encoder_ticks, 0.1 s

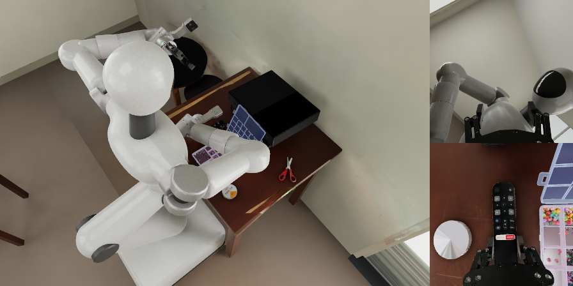R joints 68 -3 -114 -94 129 -28 -73, 329 129 28, 53 13 -84, 2 -99 -14, 37. L joints -10 84 16 -106 -116 55 -73, 285 191 481, -8 -95 31, -41 32 86, 70. Camera -122 -534 1284, 30 41 -86, 80 -60 0
2823,2013,755,981,3515,1734,1213,37,1937,3008,2233,839,725,2676,1213,70

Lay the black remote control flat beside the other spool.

2823,2013,755,981,3515,1734,1213,50,1937,3008,2233,839,725,2676,1213,71
